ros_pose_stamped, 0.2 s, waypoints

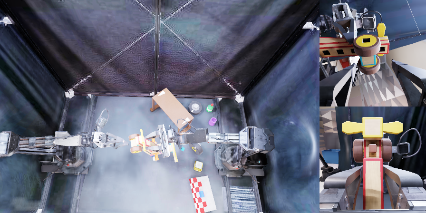R 7 50 329, -19 97 15, 98 19 1, 31. L 7 140 359, -5 -98 19, -7 19 98, 57. Camera -228 6 1245, 42 -3 -91, 1 -100 3
right_pose: {position: {x: 0.0073, y: 0.0497, z: 0.3293}, orientation: {x: -0.412, y: -0.503, z: -0.485, w: 0.585}}
right_gripper: {position: 0.0310}
left_pose: {position: {x: 0.0068, y: 0.1395, z: 0.3585}, orientation: {x: 0.636, y: -0.039, z: 0.012, w: 0.770}}
left_gripper: {position: 0.0574}

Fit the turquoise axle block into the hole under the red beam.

right_pose: {position: {x: 0.0022, y: 0.0647, z: 0.3243}, orientation: {x: -0.409, y: -0.505, z: -0.484, w: 0.586}}
right_gripper: {position: 0.0177}
left_pose: {position: {x: 0.0516, y: 0.1600, z: 0.3535}, orientation: {x: 0.773, y: 0.070, z: 0.058, w: 0.628}}
left_gripper: {position: 0.0572}
